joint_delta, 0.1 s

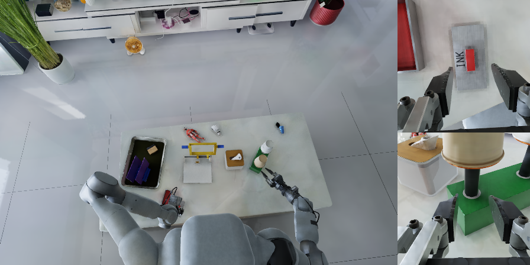R joints -83 52 38 65 31 21 -47, 405 -407 91, 80 46 -38, 50 -87 0, 36. L joints -14 -50 115 -122 -114 -8 -50, 214 158 64, 16 -6 -98, -34 -94 0, 41. Camera 69 29 1474, 42 -2 -91, -7 -100 -1

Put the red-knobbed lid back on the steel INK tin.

R500500500500500500500501 L521487496530501495513501
